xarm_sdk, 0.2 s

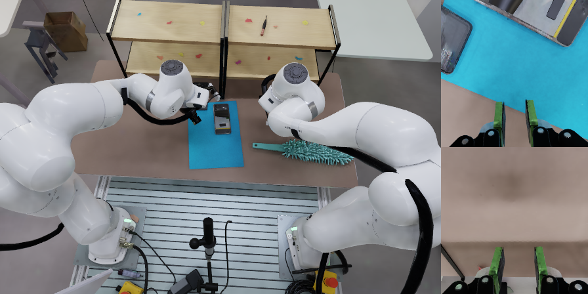R 465 -232 117, 28 0 -96, -1 100 0, 36. L 409 92 75, 8 -12 -99, -81 -58 1, 26. Camera -170 -28 1041, 43 0 -90, 4 -100 2
right.set_servo_cartesian([464.9, -231.7, 116.7, -180.0, 16.4, -179.3])
right.set_gripper_position(348)
left.set_servo_cartesian([408.7, 92.1, 74.7, 179.6, -8.3, -54.5])
left.set_gripper_position(248)

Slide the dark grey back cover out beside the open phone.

right.set_servo_cartesian([464.8, -231.5, 116.8, -180.0, 16.4, -179.3])
right.set_gripper_position(354)
left.set_servo_cartesian([398.8, 156.9, 87.7, 180.5, -9.5, -41.7])
